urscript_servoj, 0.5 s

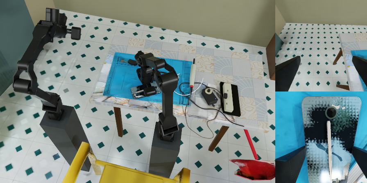R joints 32 104 63 -52 0 95, 254 -141 18, -3 -2 -100, -89 -46 3, 76. L joints 0 70 73 -43 0 1, 354 298 282, 77 0 -64, -1 -100 -1, 86. Camera -535 -261 1148, 56 12 -82, 20 -98 0
servoj([0.5503, 1.8068, 1.1052, -0.9047, -0.0008, 1.6498]) # right
rq_move(30) # right
servoj([-0.0031, 1.2243, 1.2824, -0.7591, 0.0019, 0.0103]) # left
rq_move(0) # left

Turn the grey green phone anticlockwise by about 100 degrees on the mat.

servoj([0.5529, 1.7933, 1.1202, -0.9209, -0.0010, 1.5144]) # right
rq_move(152) # right
